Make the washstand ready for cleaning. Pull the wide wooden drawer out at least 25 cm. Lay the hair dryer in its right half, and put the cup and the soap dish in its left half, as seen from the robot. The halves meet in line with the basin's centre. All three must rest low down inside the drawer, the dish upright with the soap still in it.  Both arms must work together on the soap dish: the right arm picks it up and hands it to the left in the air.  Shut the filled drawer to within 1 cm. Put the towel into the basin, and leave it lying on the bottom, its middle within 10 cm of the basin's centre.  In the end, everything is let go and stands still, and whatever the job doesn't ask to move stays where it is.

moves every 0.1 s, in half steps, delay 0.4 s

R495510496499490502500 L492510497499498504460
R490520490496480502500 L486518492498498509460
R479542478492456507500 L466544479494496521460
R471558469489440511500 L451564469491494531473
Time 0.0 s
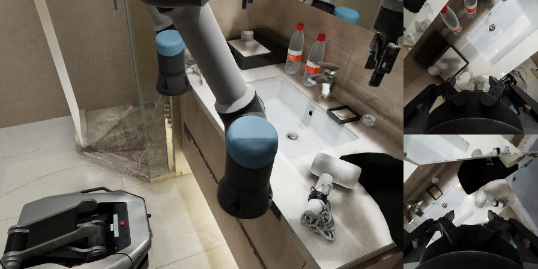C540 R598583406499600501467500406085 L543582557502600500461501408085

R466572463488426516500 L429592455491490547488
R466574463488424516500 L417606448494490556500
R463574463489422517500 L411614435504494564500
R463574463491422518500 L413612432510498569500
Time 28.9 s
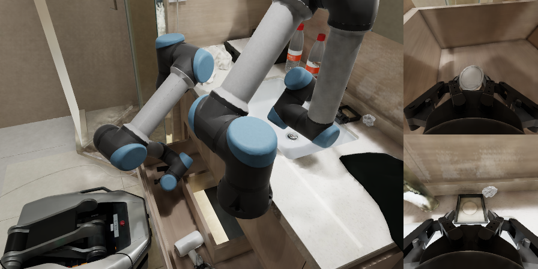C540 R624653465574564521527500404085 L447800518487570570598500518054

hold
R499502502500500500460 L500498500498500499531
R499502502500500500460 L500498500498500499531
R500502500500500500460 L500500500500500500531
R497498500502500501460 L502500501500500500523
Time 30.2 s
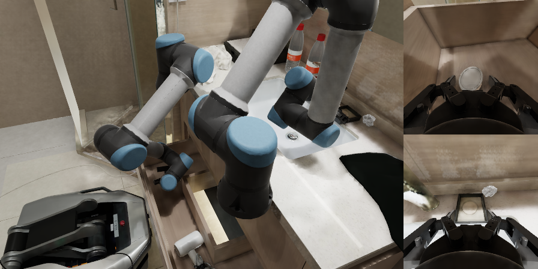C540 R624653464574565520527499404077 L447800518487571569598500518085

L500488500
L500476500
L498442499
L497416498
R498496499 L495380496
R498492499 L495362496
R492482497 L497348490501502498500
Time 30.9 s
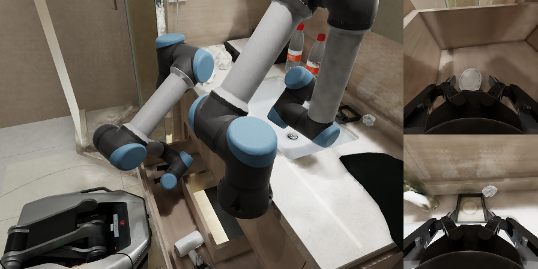C540 R624653464574565520527499404077 L448797518487571570598500518085

R488476496 L500348484501502496500
R472470491 L505350474502506491500
R461468488 L510352467501506488500
R440462483501490498490 L518352458500508487500
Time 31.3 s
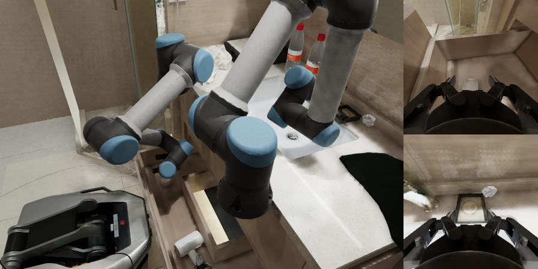C540 R624652464574565520527499404077 L448776519488571570598500518085

R425456482501482498490 L521354453500508487500
R416466498500458500490 L525356448500510487500
R419476510500442500490 L525358446500510487500
R424490522500428500490 L527358445499510489500
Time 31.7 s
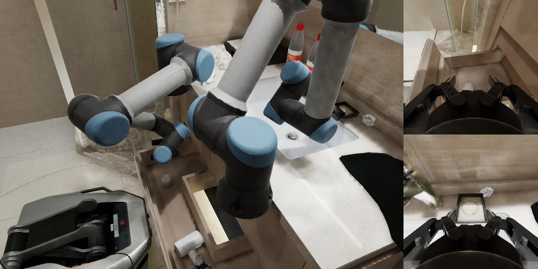C540 R618647462573565521528499404077 L450748515495570571599493514085

R429492523500428500490 L530360445497508490500
R432494528500430500490 L536360444495508491500
R431492530501430498490 L539362444492508491500
R430492531501430498490 L543362445489510494500
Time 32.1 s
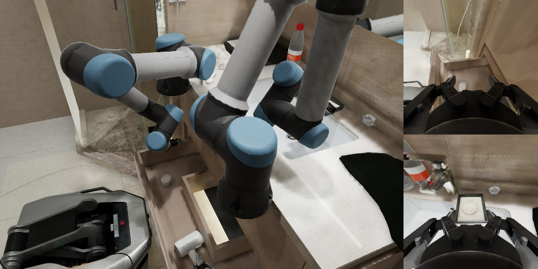C540 R603641463565565540553500415077 L455722506505570572598484508085

R429490533501428498490 L545364446488508496500
R429488533500430500490 L551364448487508497500
R430486534500432500490 L557366450485506496500
R435484531501438498490 L567370453483504499500
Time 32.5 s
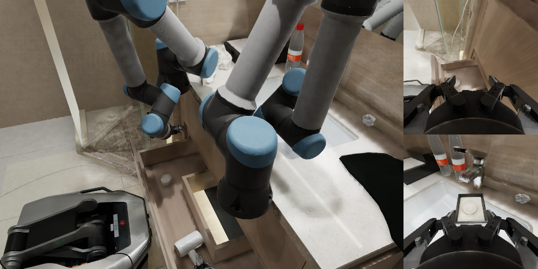C540 R590640468540565565585500448077 L462696496514571569597478503085

R439484529501440498490 L576374458482502501500
R447486522501450498490 L591384467480500502500
R454488520501458498490 L605394473478498503500
R466490514501470498490 L619410484475494506500
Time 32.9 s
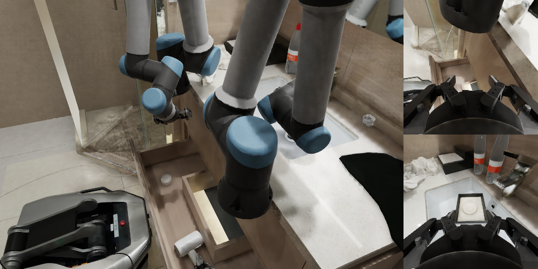C540 R576639474507565576599501490077 L472671487519576562597475500085

R475492513501474498490 L628418489474492507500
R487494507500482500490 L634430498474490507500
R491496505500488500490 L638434502472490506500
R496496502 L641440508471488505500
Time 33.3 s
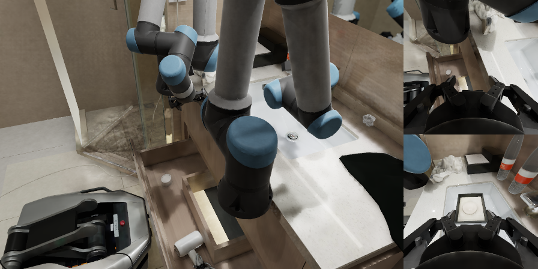C540 R566637478484564575598501521077 L489651482518583553597477504085

L642442510471488505500
L643448512468486505500
L644450514467486507500
L638458519465486506500
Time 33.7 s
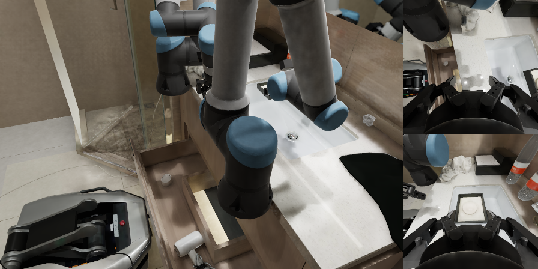C540 R563636479476565572595501531077 L514638482511591539598483513085

L630462518467488507500
L602474516471492505500
L583478511475494506500
L549486508485496503500
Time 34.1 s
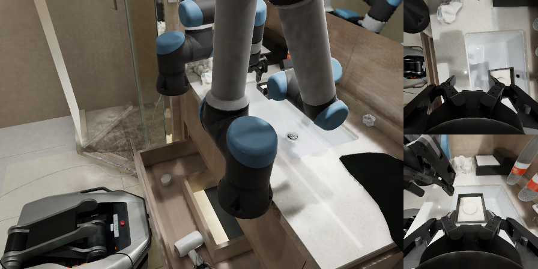C540 R563636479476565572595500531077 L540629484505598521597490524085

L536488506489496501500
L514494501
L508496499
L502498497
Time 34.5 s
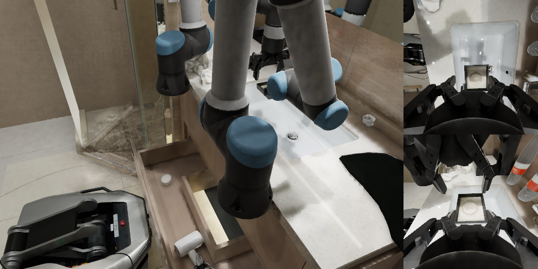C540 R563636479476565572595500531077 L557625487500600504595499530085

hold
hold
hold
L500508500
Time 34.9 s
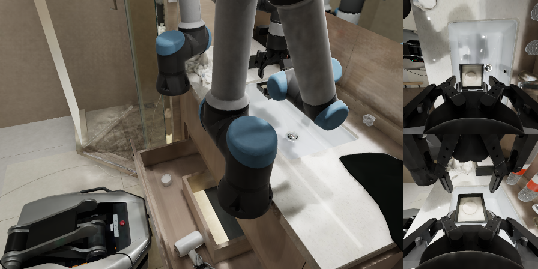C540 R563635479476565572595500531077 L560624488500600500595500532085

L497520500500496500500
L496540502
L496550502
L498550503
L498544503
L499534502
L499528502
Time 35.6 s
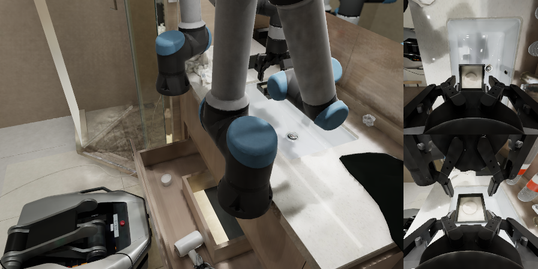C540 R563635479476565572595500531077 L560628487500600500594500533085

L499518502
L496514502
L498508503
L498504503
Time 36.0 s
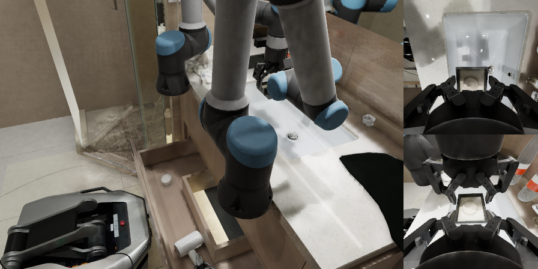C540 R563635479476565572595500531077 L560636487500600500594500533085

hold
hold
hold
L497502500500498500460
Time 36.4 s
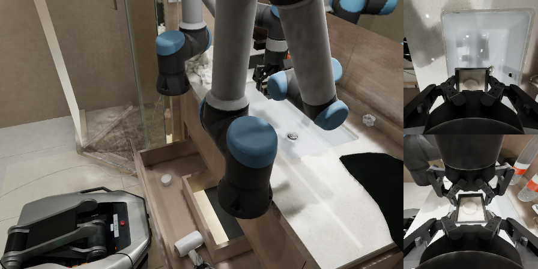C540 R563635479476565572595500531077 L560638488500600500594500533085

L499500502500498500460
L500500500500500500460
L500500500500500500460
L500500500500500500460
L500500500500500500460
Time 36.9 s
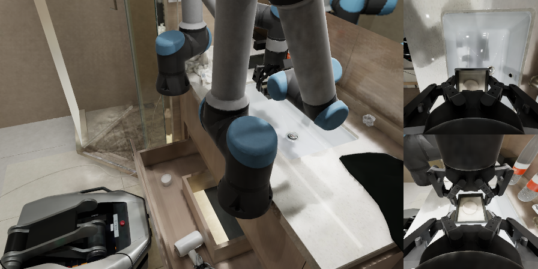C540 R563636479476565572595500531077 L560638488500600500594500534080

hold
hold
hold
hold
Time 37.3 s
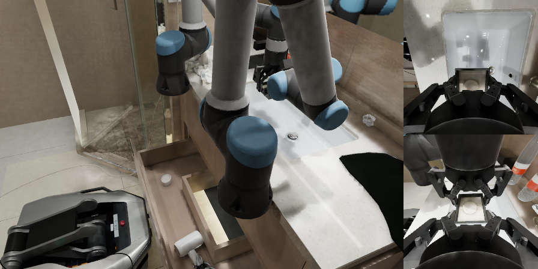C540 R563636479476565572595500531077 L560638488500600500594500534077

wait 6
R500500500500500500514
R500500500500500500508
R500500500500500500508
R500500500500500500506
hold
hold
hold
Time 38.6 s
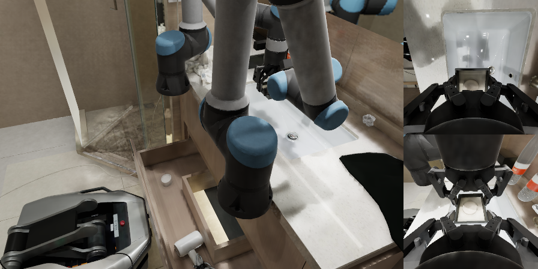C540 R563635480476564572595500531082 L560638488500600500594500534077

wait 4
R502500494
R504500488
R510498475
R513496464
R519490446
R521488435
